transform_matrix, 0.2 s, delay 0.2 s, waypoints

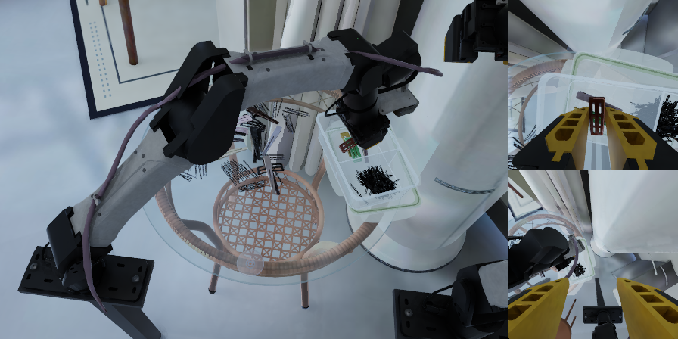R 275 -255 309, 46 -2 -89, 2 -100 3, 60. L 328 -153 52, 20 -27 -94, -87 -50 -4, 19. Camera -199 1 695, 54 7 -84, 12 -99 0
right matrix: 0.889 0.016 0.457 0.275 0.027 -0.999 -0.017 -0.255 0.457 0.028 -0.889 0.309; gripper: 0.060
left matrix: 0.461 -0.865 0.197 0.328 -0.822 -0.500 -0.273 -0.153 0.334 -0.036 -0.942 0.052; gripper: 0.019

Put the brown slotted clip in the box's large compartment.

right matrix: 0.887 0.014 0.462 0.275 0.026 -0.999 -0.019 -0.255 0.461 0.029 -0.887 0.309
left matrix: 0.458 -0.866 0.201 0.328 -0.823 -0.498 -0.274 -0.153 0.337 -0.040 -0.941 0.052; gripper: 0.028
